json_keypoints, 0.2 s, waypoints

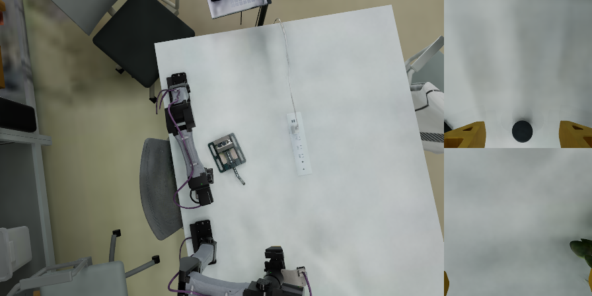R 275 -397 299, 43 1 -90, -1 -100 -2, 93. L 36 -43 42, -2 6 -100, -99 10 3, 46. Camera 127 -18 1262, 1 7 -100, 99 -17 0
{"right": {"points": [223.8, -397.7, 407.7, 276.0, -340.1, 300.3, 274.5, -453.0, 298.3]}, "left": {"points": [37.9, -51.0, 161.7, 3.0, -39.8, 42.8, 68.2, -46.6, 41.1]}}

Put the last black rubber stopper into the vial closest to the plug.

{"right": {"points": [223.8, -397.7, 407.8, 276.0, -339.8, 300.5, 274.5, -452.8, 298.4]}, "left": {"points": [34.1, -48.6, 139.5, 3.3, -14.5, 23.8, 68.9, -21.2, 23.1]}}
